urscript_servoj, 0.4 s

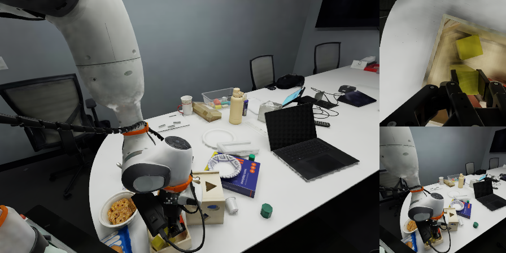R joints -22 25 -10 -154 15 167 -21, 254 -196 60, -20 11 -97, 48 88 1, 28. Camera 23 -415 646, 77 38 -51, 42 -91 -5
servoj([-0.3876, 0.4429, -0.1723, -2.6908, 0.2697, 2.9116, -0.3668])
rq_move(173)

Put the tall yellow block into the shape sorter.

servoj([-0.2839, 0.3062, -0.2918, -2.7311, 0.1964, 2.8025, -0.3116])
rq_move(254)
